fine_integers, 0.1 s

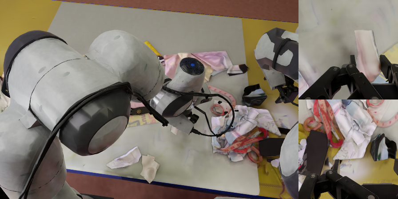R 455 -349 219, 0 0 -100, 95 31 0, 88. L 375 -51 61, -1 2 -100, 41 91 1, 43. Camera -75 -4 968, 50 7 -86, 14 -99 0
45452,-34884,21904,18397,25457,9,8840,37491,-5059,6087,-6508,-30580,-226,4306

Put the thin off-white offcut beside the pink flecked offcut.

45455,-34880,21904,18396,25460,13,8802,37573,-59,7084,-7466,-30480,5,286
